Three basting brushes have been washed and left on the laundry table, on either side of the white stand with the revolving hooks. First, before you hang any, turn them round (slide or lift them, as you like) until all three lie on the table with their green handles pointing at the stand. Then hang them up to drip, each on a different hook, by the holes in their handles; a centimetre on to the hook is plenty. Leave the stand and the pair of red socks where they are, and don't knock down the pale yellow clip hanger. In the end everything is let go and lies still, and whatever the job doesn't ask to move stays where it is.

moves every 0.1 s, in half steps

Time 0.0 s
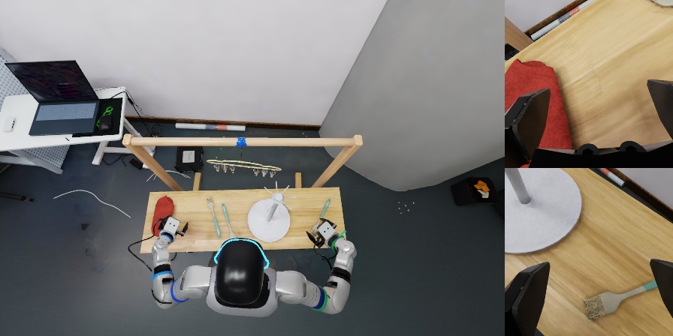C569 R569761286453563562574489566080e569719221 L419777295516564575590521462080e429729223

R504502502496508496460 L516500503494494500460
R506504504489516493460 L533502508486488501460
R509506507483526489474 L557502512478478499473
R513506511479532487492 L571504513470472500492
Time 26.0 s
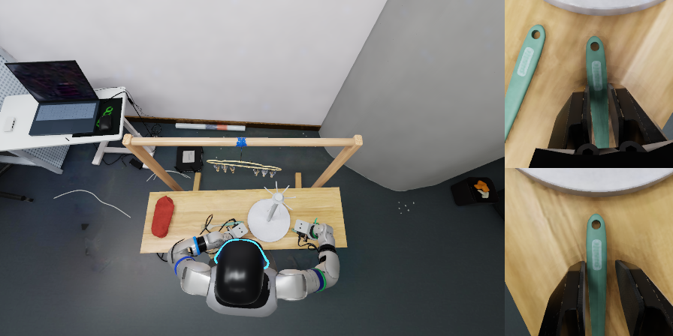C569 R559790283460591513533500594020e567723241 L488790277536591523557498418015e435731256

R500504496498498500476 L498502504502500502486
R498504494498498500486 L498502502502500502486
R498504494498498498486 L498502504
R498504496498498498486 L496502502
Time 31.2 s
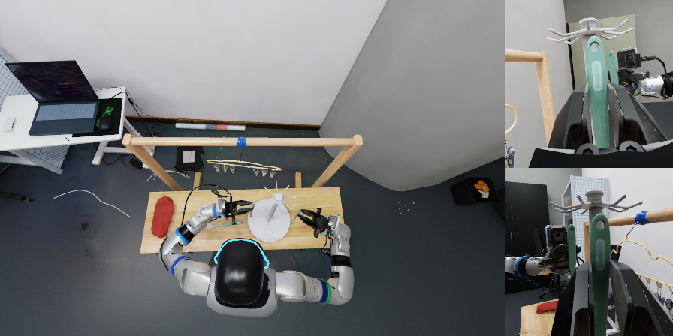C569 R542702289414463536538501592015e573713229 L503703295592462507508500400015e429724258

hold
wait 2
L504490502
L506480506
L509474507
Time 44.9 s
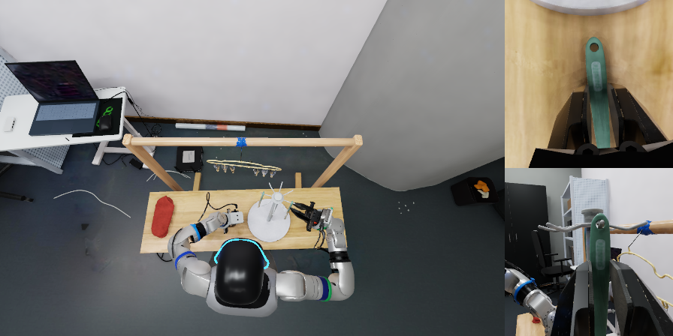C569 R534696293414463536539501592015e574711232 L483790293543590506513500401015e436725265

R500502500500498500515 L500474498500500496490
R500502500500498500515 L500446498499500492490
R502502502498500500512 L508420497501500480490
R504502504 L518410497502498472490
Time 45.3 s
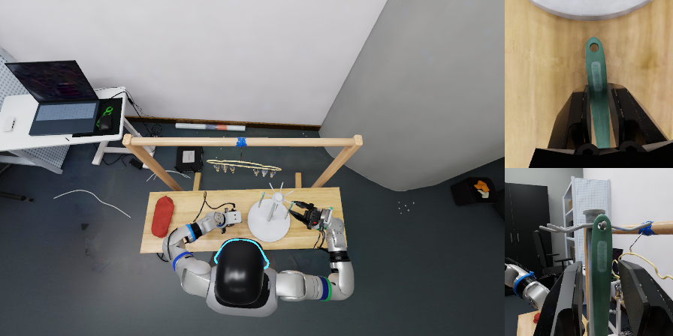C569 R534696293414463535538500593029e574711232 L482782292546588507514500401015e432722264

L522412497504498470490
R516504497 L526410494504496464490
R527506490 L528406496505494458490
R527504490 L524426498506496466490
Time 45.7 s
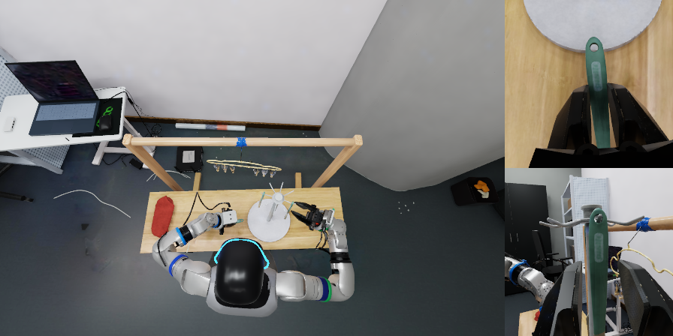C569 R537697292414463536538502592029e574711231 L484769290562578509517499401015e425718259

R537518485500500494500 L524432502508496467490
R549534481497500488500 L522432501508496467490
R553540480497502486500 L520434499508494467490
R547544483495500482500 L524424498509494461490
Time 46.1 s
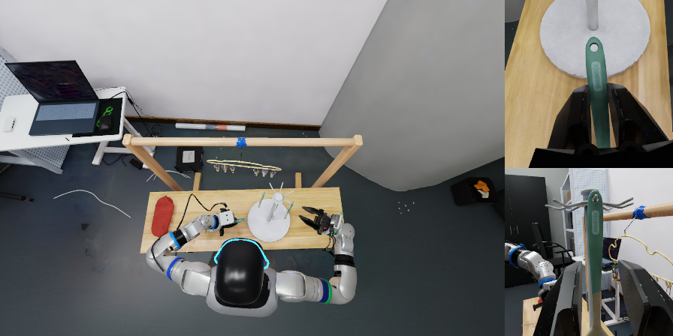C569 R544703289412469537538502592029e574711230 L487760290574566514520499402015e422715255

R541548483495500480500 L526414498511492455490
R525536490495500486500 L526404498513492453490
R512520495497500492500 L528400500515492451490
R502508498 L528400500515492451490e492504464
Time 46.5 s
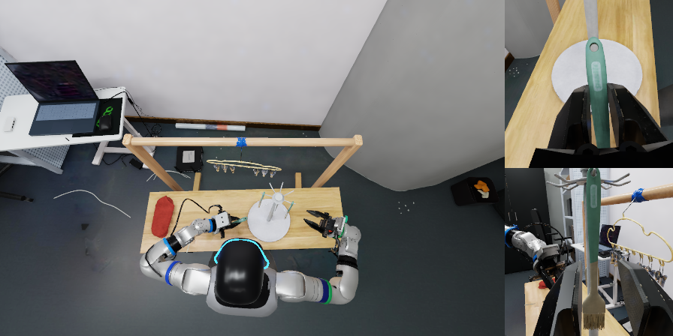C569 R549708288410476537538501592029e574710230 L491747288587545522525498403015e419714249

L526400500517492451490e496510466
L524398500519492453490
L522400501519492453490
L524402498517492453490
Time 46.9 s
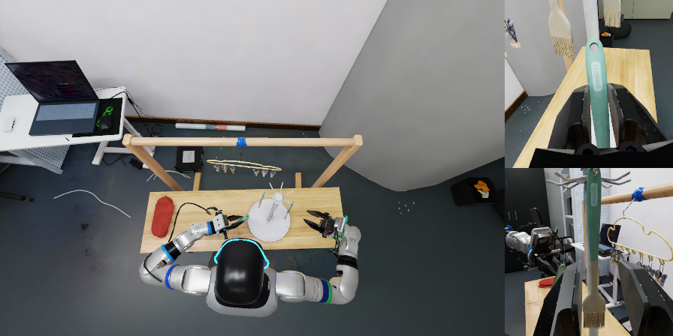C569 R548708288410476537538501592029e574710230 L495732288594518530530500405015e419716244

L524404498517492453490
L524404496517492453490
L522410497515492455490
L514438495510496471490
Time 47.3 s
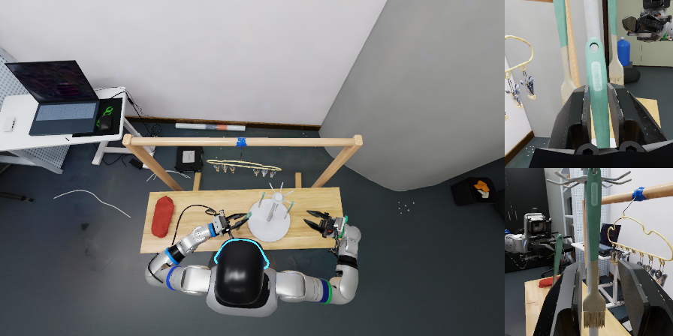C569 R548708288410476537538501592029e574710230 L499717288593490536536499407015e422722242

L514450495511496477490
L516454495511498477490
L516452495513498477490
L512460495509498481490
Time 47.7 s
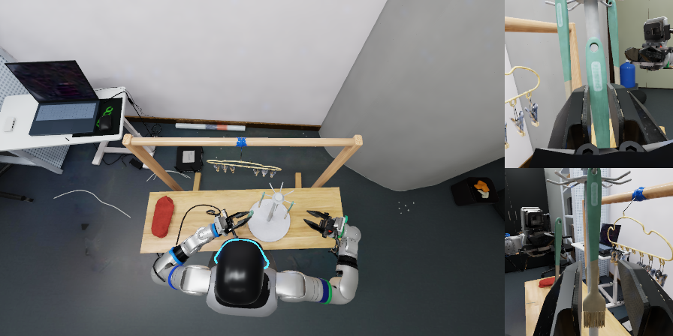C569 R548708288410476537538501592029e574710230 L501710288590476537538499408015e424726243

L512466495507498485490
L510472495507500487490
L510476495505500490490
L508480495505500490490
